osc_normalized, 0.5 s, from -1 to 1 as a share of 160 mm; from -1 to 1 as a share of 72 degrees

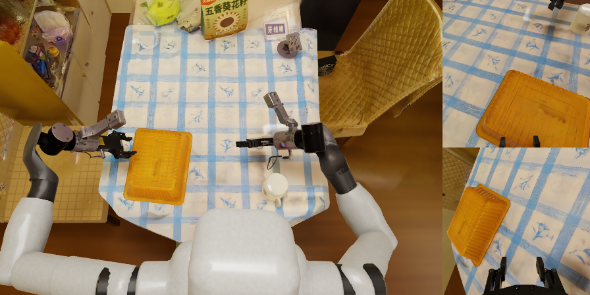R 427 -55 140, 22 68 -70, 39 -72 -57, 46. L 420 329 133, 22 -57 -79, -94 -35 -1, 45. Camera 33 38 1174, 34 -1 -94, -1 -100 1

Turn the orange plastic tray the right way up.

[-0.080, 0.501, -0.164, -0.048, 0.201, 0.132, -0.26, -0.121, 0.253, -0.195, 0.101, 0.016, -0.343, -0.25]
